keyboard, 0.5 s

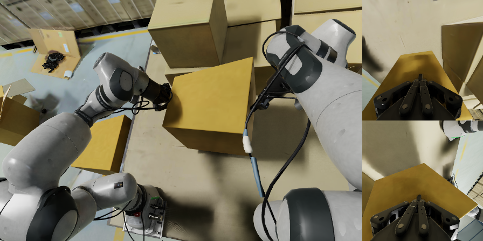R 34 740 365, -62 77 -15, -34 -44 -83, 0. L -282 745 439, 40 92 -5, 33 -9 94, 0. Camera 1038, -29 86 41, 95 32 0

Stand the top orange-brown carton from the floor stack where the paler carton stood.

R> d35 f2 s5 i1 l1 x1 L> d37 s5 k1 x1
